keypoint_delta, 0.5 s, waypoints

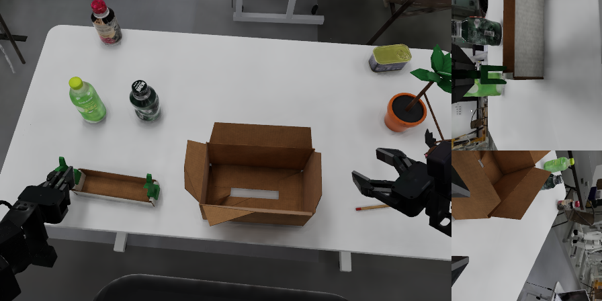R 277 686 260, -58 50 65, 75 0 67, 65. L -359 799 284, 13 50 86, -99 -1 15, 10. Camera 896, 0 92 39, 100 0 0

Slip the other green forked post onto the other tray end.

R500500500496500497503501503 L500526499510501499490501502
